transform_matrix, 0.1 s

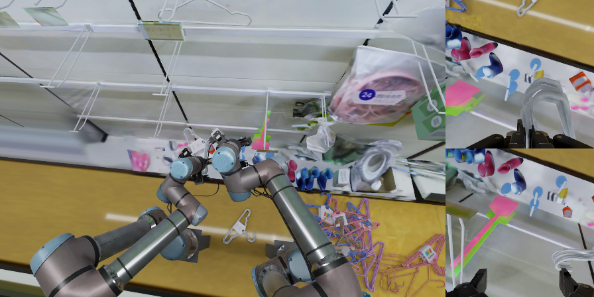R 473 43 1006, 59 -5 -80, -25 94 -24, 88. L 407 192 871, 42 -12 -90, -24 94 -24, 5. Camera 81 -13 1883, 37 12 -92, 12 -99 -8
right matrix: -0.766 -0.245 0.594 0.473 -0.341 0.939 -0.052 0.043 -0.545 -0.243 -0.803 1.006; gripper: 0.088
left matrix: -0.875 -0.242 0.420 0.407 -0.317 0.941 -0.119 0.192 -0.366 -0.237 -0.900 0.871; gripper: 0.005

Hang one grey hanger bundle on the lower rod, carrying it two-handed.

right matrix: -0.823 -0.298 0.483 0.511 -0.385 0.918 -0.091 0.072 -0.417 -0.261 -0.871 1.003
left matrix: -0.874 -0.242 0.421 0.407 -0.318 0.941 -0.119 0.192 -0.367 -0.238 -0.899 0.871; gripper: 0.000
